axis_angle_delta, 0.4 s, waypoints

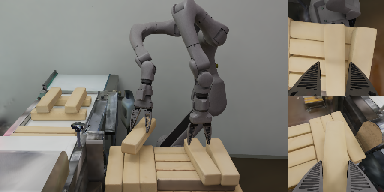R 465 237 128, 30 38 -87, 79 -62 0, 77. L 234 459 119, 0 0 -100, -97 24 0, 89. Camera 977 1682 876, -33 -88 -34, -94 35 0

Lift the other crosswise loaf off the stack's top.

right position: 0.1 -0.3 0.3; rotation: 0.96 0.00 -0.30 0.1; gripper: 7.2
left position: 0.5 3.5 0.1; rotation: 0.14 0.18 0.97 1.2; gripper: 8.9
